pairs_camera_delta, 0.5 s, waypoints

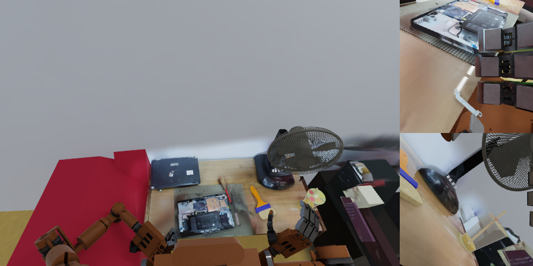R 439 433 1082, -5 -45 89, -100 1 -5, 114, tips -129 -30 147, -226 -162 112, -204 -195 108, -177 -221 95. L -208 593 1104, 15 11 98, 98 -18 -13, 25, tips -135 65 124, -121 94 122, -97 119 121, -73 144 110. Camera 1226, -1 -67 -74

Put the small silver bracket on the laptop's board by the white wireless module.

R: position x=+2 y=+1 z=+0 rotation rx=-0.1 ry=+0.0 rz=+0.0 index index_x=+1 index_y=+0 index_z=+0 ring ring_x=+0 ring_y=+0 ring_z=+0 | L: position x=+1 y=+6 z=+10 rotation rx=+0.0 ry=+0.2 rz=+0.3 grip=-1 thumb thumb_x=+0 thumb_y=+1 thumb_z=-1 index index_x=+1 index_y=-1 index_z=+0 middle middle_x=+0 middle_y=+0 middle_z=+0 ring ring_x=+0 ring_y=+0 ring_z=+0
